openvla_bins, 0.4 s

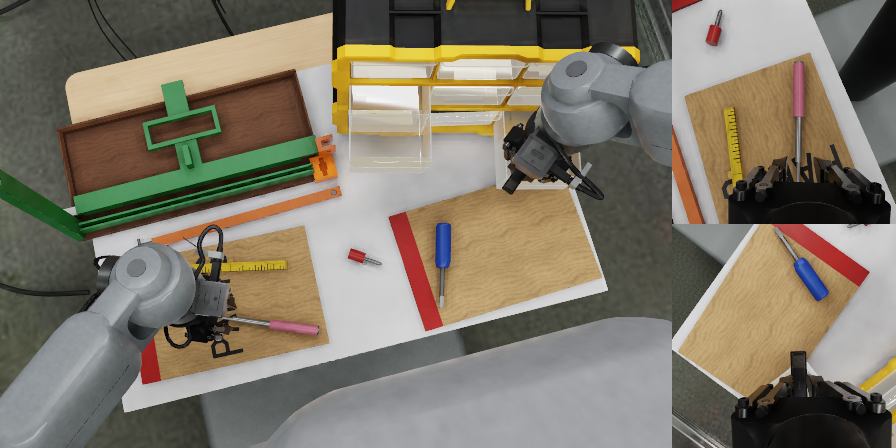R 272 -74 1104, 1 21 98, -81 -57 14, 17. L -160 142 1129, 22 24 95, -13 97 -21, 31. Camera 1197, 0 -21 -98

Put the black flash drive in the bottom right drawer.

157 105 133 128 132 154 0 128 128 128 128 128 128 85
